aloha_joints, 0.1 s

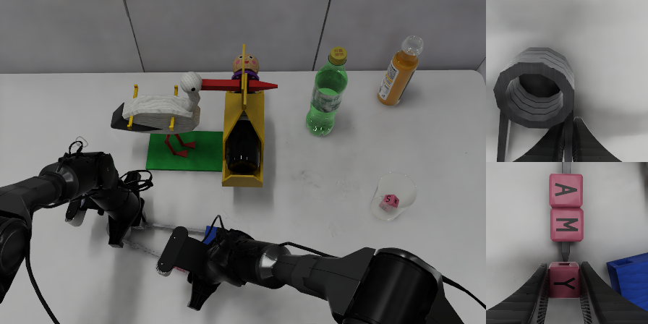R joints 60 120 -66 4 23 -14, 214 68 22, 13 32 -94, 93 -36 1, 21. L joints -14 112 -59 -15 40 -84, 311 194 17, -3 -17 -98, 99 -13 -1, 6. Camera -1 -13 879, 46 0 -89, 0 -100 0
[-0.251, 1.963, -1.025, -0.265, 0.696, -1.474, 0.06, 1.043, 2.100, -1.156, 0.062, 0.402, -0.239, 0.21]

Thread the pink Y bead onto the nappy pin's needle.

[-0.251, 1.963, -1.025, -0.265, 0.695, -1.472, 0.00, 1.045, 2.127, -1.221, 0.054, 0.445, -0.222, 0.09]
